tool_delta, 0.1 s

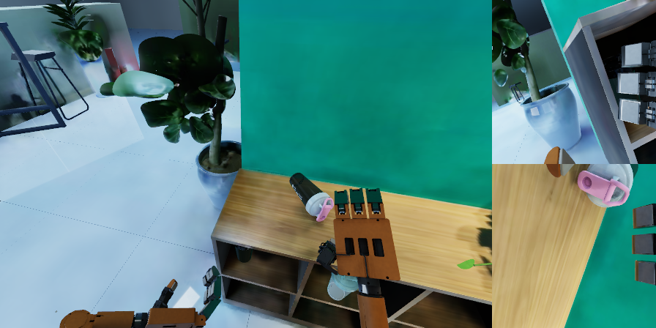R 285 555 359, 29 89 36, -80 43 -42, 92, tips -131 -39 142, -196 -142 125, -174 -174 122, -148 -199 109. L -218 788 317, -26 2 97, 90 -37 25, 81, tips -133 51 135, -174 143 126, -149 171 125, -122 196 113. Base. Camera 935, 0 63 77, 100 0 0

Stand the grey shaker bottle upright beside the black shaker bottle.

R460486500488507516499t500500500i499500500m500500500r500500500 L500500500500500500499t500500500i500500500m500500500r500500500 B500500500
